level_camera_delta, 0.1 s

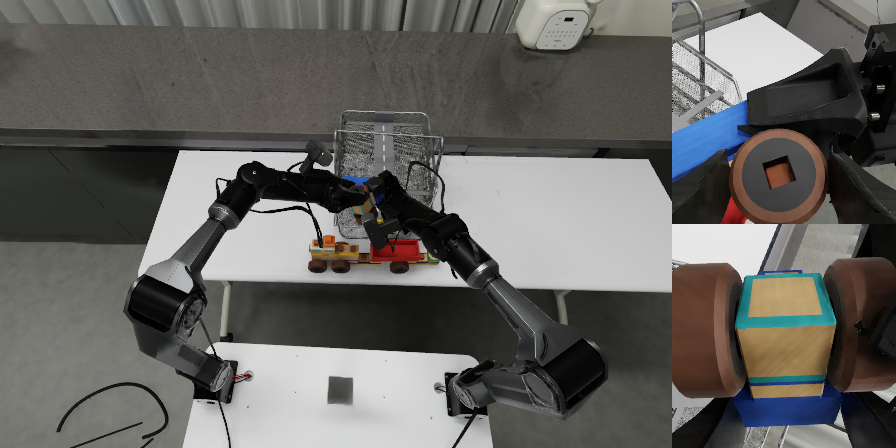R 84 639 476, -46 44 77, -37 -88 29, 52. L 35 612 455, 91 37 16, 32 -41 -85, 51. Camera 938, -1 85 53, 100 1 0

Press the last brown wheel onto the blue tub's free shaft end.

R499468502509501509486 L502529493493506510486
